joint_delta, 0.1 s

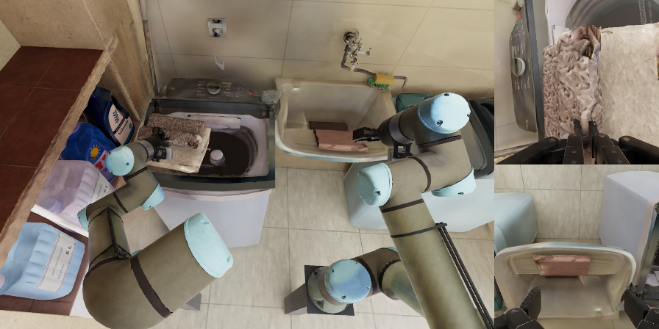R joints -71 -53 -113 -78 81 18, 367 -363 415, 46 1 -89, 1 100 1, 88. L joints -51 -68 -148 -16 57 306, 470 326 222, 74 -10 -67, -66 10 -75, 10. Camera -138 5 1059, 53 0 -85, 4 -100 2

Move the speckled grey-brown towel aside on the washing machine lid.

L513489482566470483491
